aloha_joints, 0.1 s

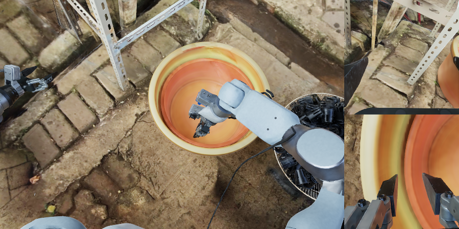R joints 26 82 -100 63 70 -29 -47, 460 41 236, -24 26 -93, 97 -3 -26, 33. L joints 103 -32 -70 -83 -67 22 35, 453 609 419, 89 -19 -41, -7 -95 30, 101. Camera 138 26 1332, 31 11 -94, 33 -94 0
[1.804, -0.565, -1.229, -1.445, -1.177, 0.384, 0.617, 1.00, 0.459, 1.432, -1.752, 1.106, 1.230, -0.507, -0.827, 0.32]

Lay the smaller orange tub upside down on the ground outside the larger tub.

[1.804, -0.565, -1.229, -1.445, -1.177, 0.384, 0.617, 1.00, 0.409, 1.438, -1.757, 1.095, 1.227, -0.487, -0.784, 0.32]
